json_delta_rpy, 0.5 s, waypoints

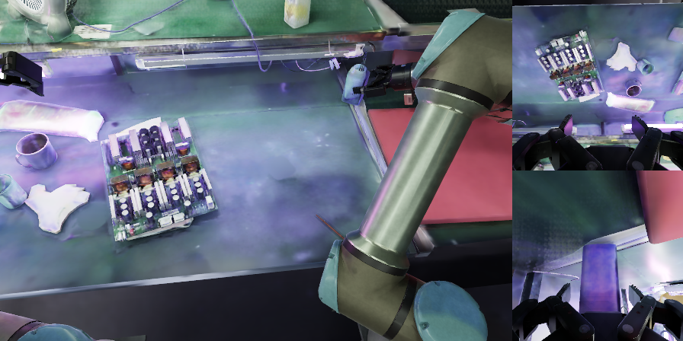R 759 -411 67, 47 75 -47, -83 55 5, 87. L 372 356 430, 50 -2 -87, 4 100 -1, 87. Camera -115 14 807, 60 -7 -80, -11 -99 0

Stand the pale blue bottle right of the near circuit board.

{"right": {"position": {"x": 2.9, "y": 3.8, "z": -1.6}, "grip": 0.16}, "left": {"grip": 1.00}}
